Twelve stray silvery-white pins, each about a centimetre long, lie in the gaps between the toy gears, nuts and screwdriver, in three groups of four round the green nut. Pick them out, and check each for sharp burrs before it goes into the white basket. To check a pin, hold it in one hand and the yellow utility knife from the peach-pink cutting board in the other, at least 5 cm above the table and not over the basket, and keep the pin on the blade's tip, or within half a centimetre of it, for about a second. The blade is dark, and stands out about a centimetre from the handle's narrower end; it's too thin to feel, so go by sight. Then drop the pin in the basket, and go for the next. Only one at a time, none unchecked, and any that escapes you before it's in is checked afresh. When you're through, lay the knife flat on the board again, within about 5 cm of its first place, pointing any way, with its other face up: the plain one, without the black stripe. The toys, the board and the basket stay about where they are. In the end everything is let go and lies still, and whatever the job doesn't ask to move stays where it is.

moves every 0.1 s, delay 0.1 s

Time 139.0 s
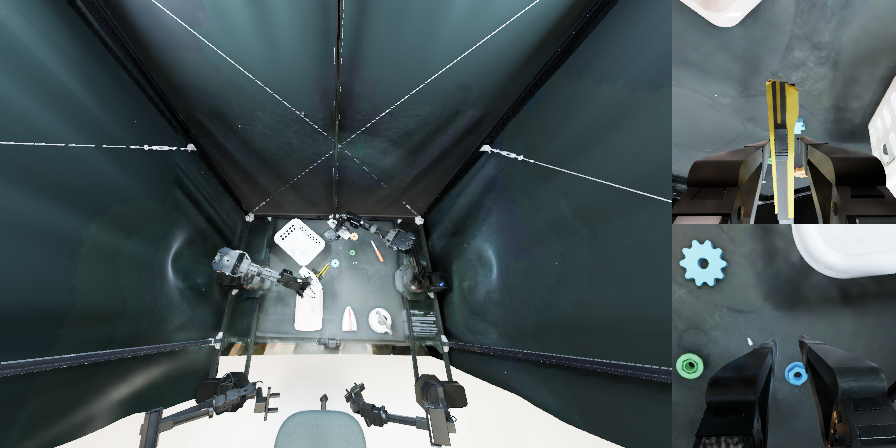C564 R500790365471593478426493567016 L483792315541582540570500428020

R524525504500488496500
R522524505500489496500
R520526502500487496500
R519527501500487496500
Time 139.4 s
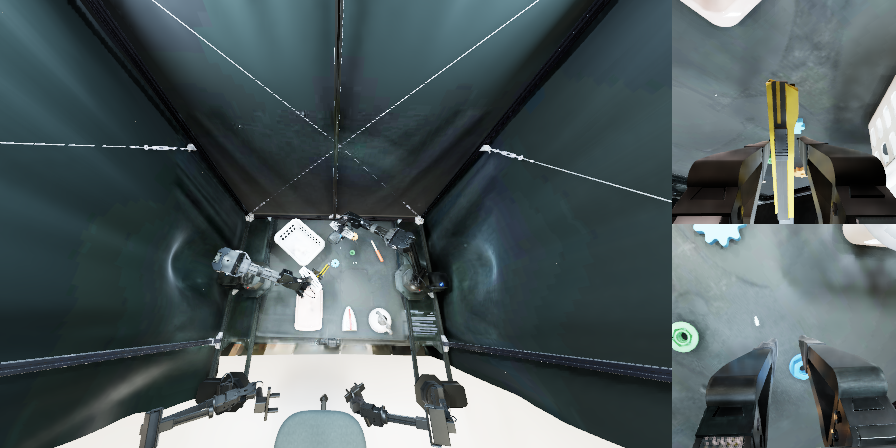C564 R506799367479595476416495553016 L483792315541582540570500428020

R515523498498491497500
R511520496497495498500
R509516496497496499500
R508514496497497500500
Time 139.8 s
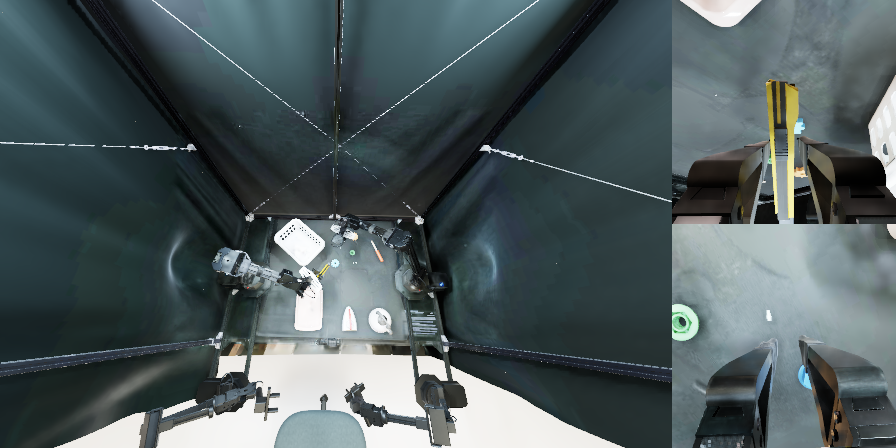C564 R509806366484595473410497543016 L483792315541582540570500428020

R507511496496498500500
R507511496497498500500
R507510496497498499500
R507510497497498499500
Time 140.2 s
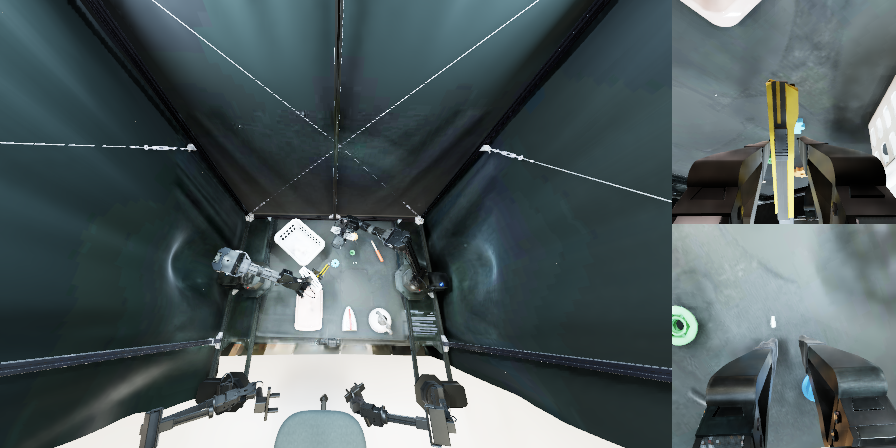C564 R509809365484594471409497540016 L483792315541582540570500428020

R506508497497498499500
R506505498
R505503498
R505501499
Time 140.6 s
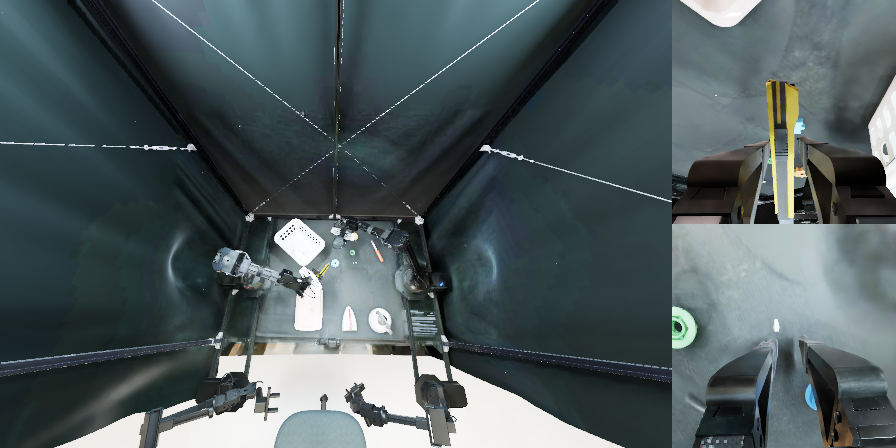C564 R510811364485594469408498539016 L483792315541582540570500428020

R505501500
R505500499
R504500499
R505501500
R505500500
R505500500
R505501499
R505500499
R504500499
R503500499
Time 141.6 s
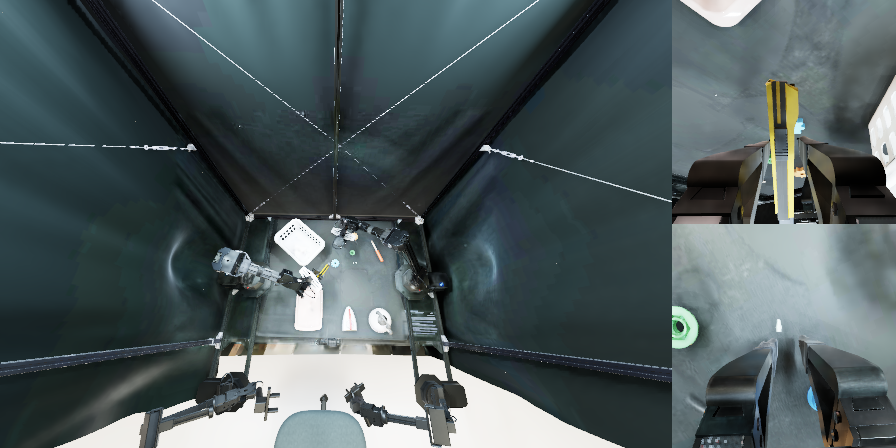C564 R510812364486594468408499539016 L483792315541582540570500428020

R502499500
R502499500
R502499499
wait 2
R502500500
hold
R502499501
R502499501
hold
R502504496497501502500
R502507492495501503500
R502510491495501503500
R503510491495501502500
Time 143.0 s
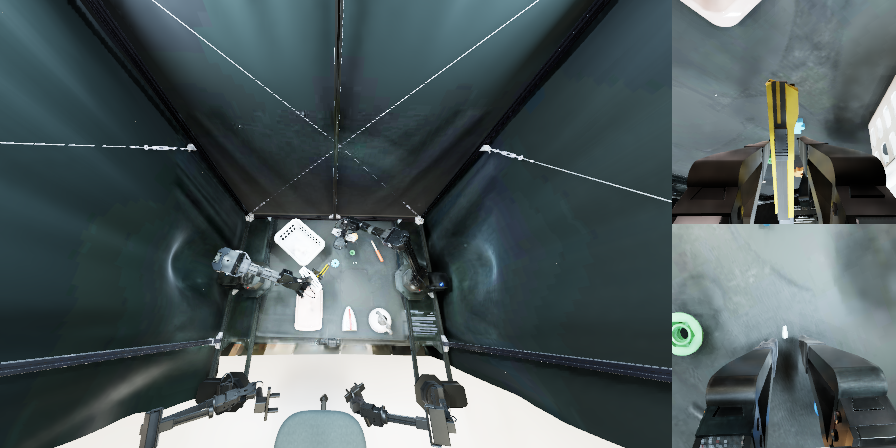C564 R511813362484592465408499539016 L483792315541582540570500428020

R502510494496500501500
R502509497497500501500
R503507498
R502506499
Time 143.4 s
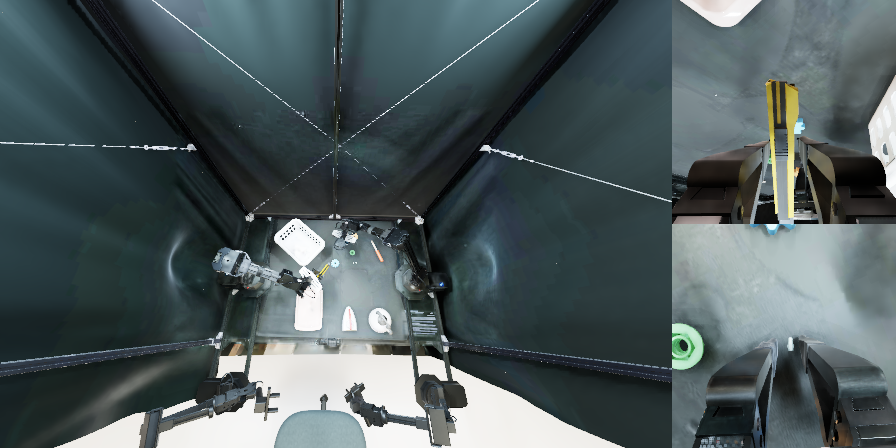C564 R511816360482590461408498539016 L483792315541582540570500428020

R502504500499500500485
R502504500500500499485
R503505500500500499495
R502504499
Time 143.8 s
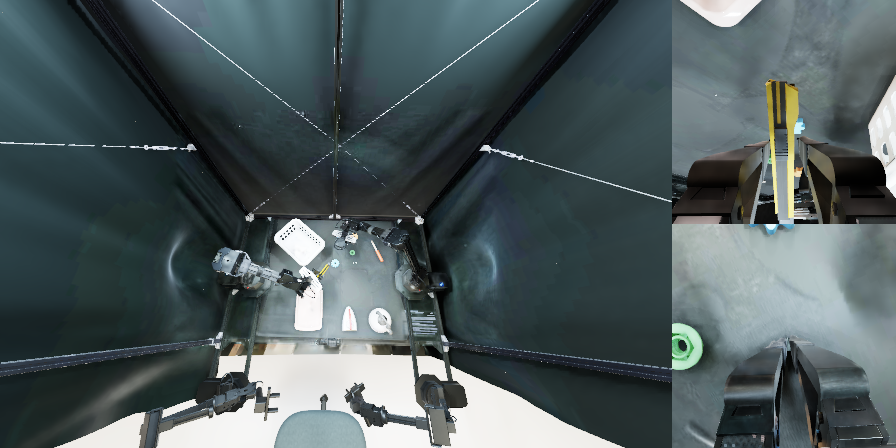C564 R511816361481590461408498539002 L483792315541582540570500428020

R502505499
R502505500
R501486497500503499500
R500468494500506499500
R498458489500512500500
R495458484501517500500
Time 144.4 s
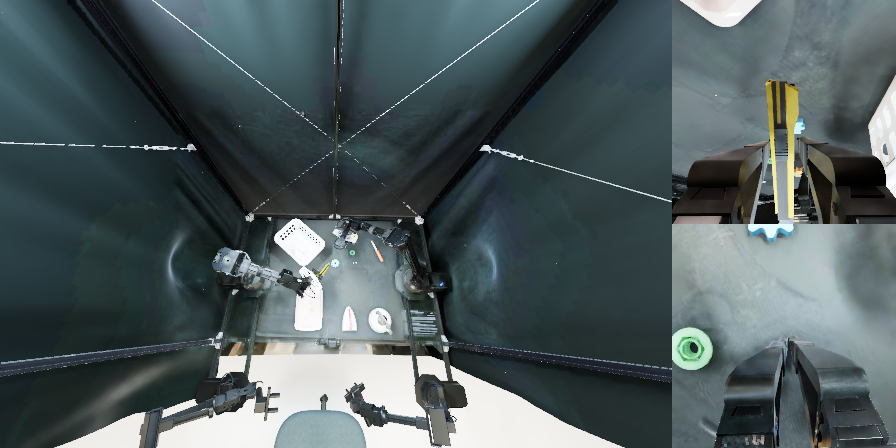C564 R511811360480590461410499545002 L483792315541582540570500428020

R493463479501519501500
R491465476501520501500
R492465477501521501500
R493466477500521501500
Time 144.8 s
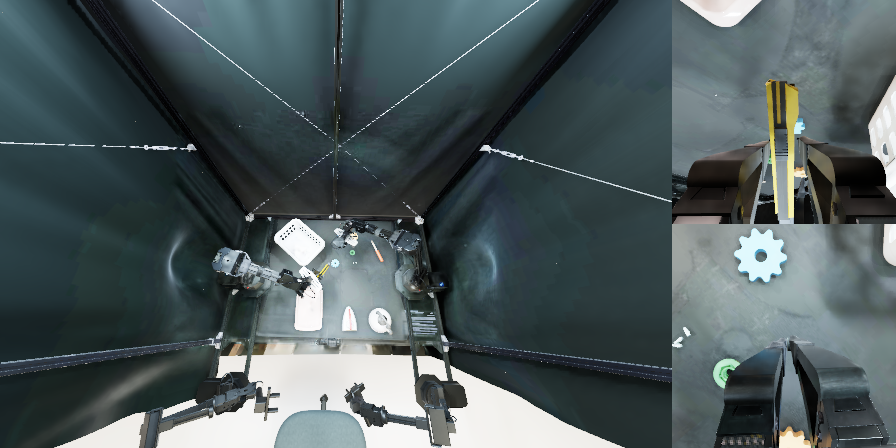C564 R510799354472590467424500565002 L483792315541582540570500428020

R493467476500520501500
R492468476501520502500
R492471474502520501500
R490475472501520501500
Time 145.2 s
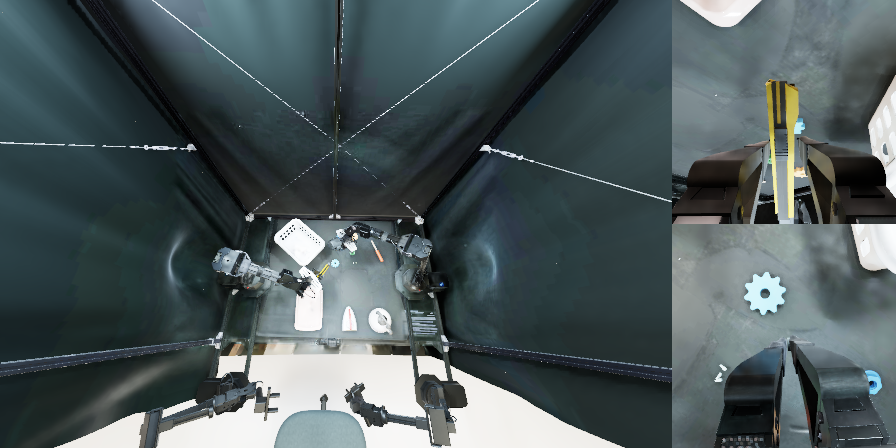C564 R508789346464590476445500584002 L483792315541582540570500428020

R490479469501520501500
R491480469502520501500
R489481470502519501500
R488483472502517501500
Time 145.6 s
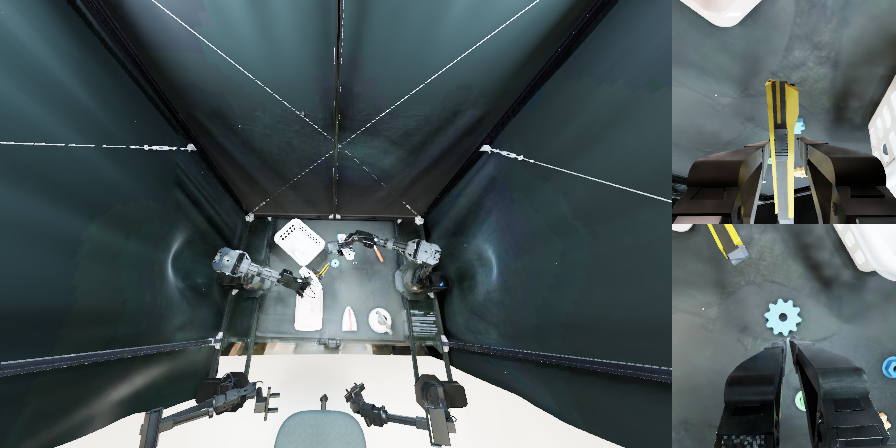C564 R504782336459590487470501595002 L483792315541582540570500428020

R492489483502510501500
R488494488502504502500
R483496492501502502500
R480496493
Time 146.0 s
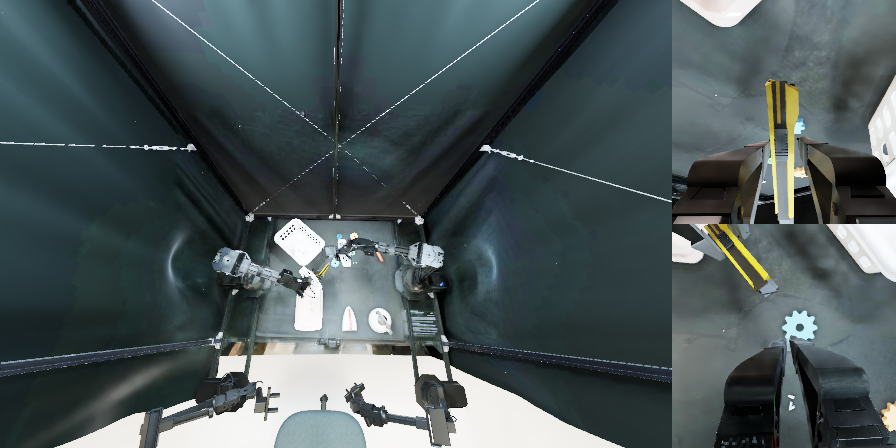C564 R501779330458590493482500598002 L483792315541582540570500428020

R480498493
R482499495
R485499495
R487499496
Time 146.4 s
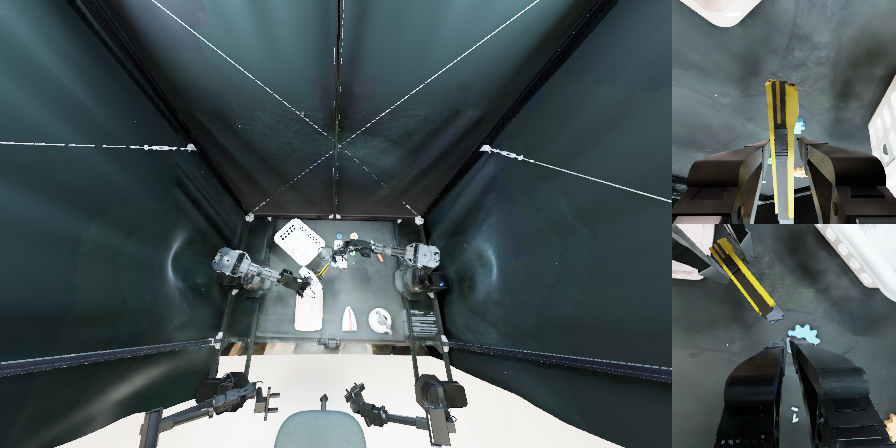C564 R497779328457590493483500599002 L483792315541582540570500428020

R487499496
R487498497
R487498496
R490498497
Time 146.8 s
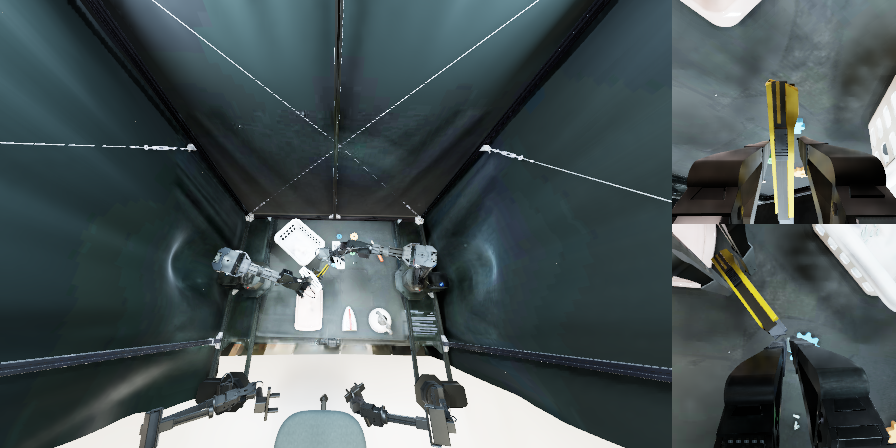C564 R494779327457590493483500599002 L483792315541582540570500428020

R492498498
R494498499
R495498498
R495497498
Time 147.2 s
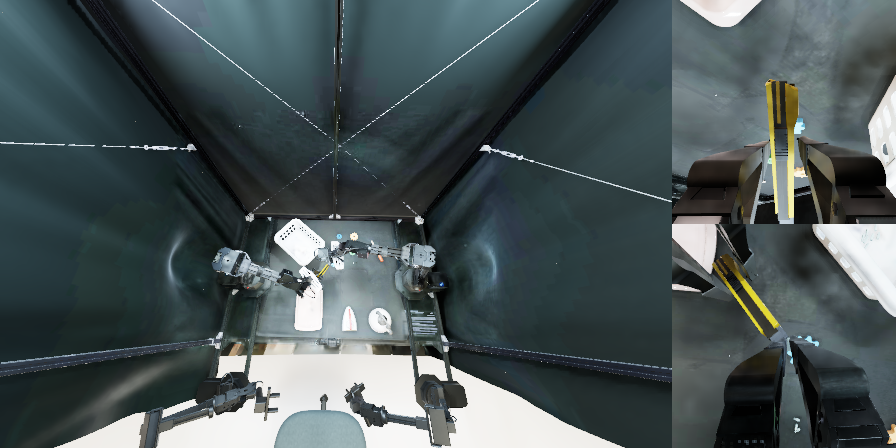C564 R493779327457590493483500598002 L483792315541582540570500428020

R495497498
R495497498
R495497499
R495497499
R495498499
R495498498
R495497498
R495498498
R496498499
R497500500
R496498500
R494497501
R493496501
R494497501
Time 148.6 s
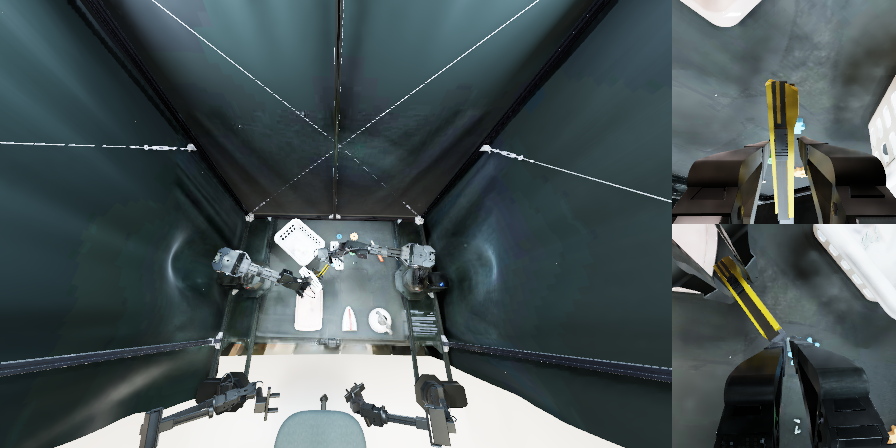C564 R492779326457590493483499598002 L483792315541582540570500428020

R496498500
R496498500
R497498500
R497499499
R497498500
R497498500
R497498500
R497498500
R498499500
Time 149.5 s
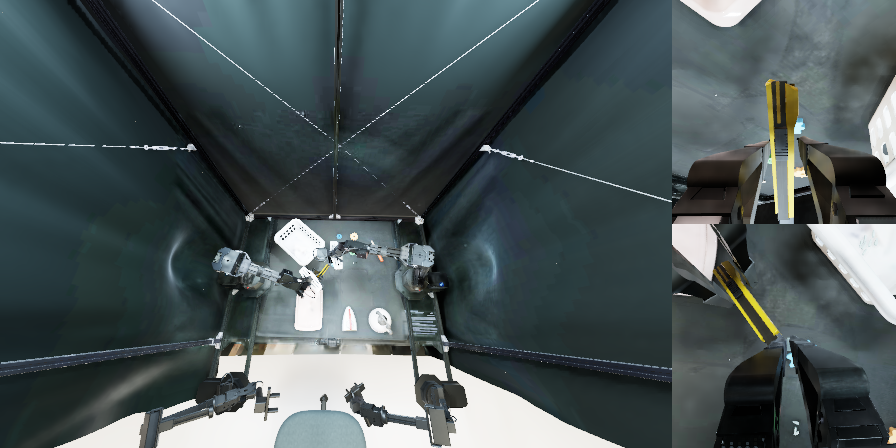C564 R491778327457590493483499598002 L483792315541582540570500428020

R498499499
hold
R488496511500505502500
R478492522500508504500
R481493521501507504500
R479498525501508504500
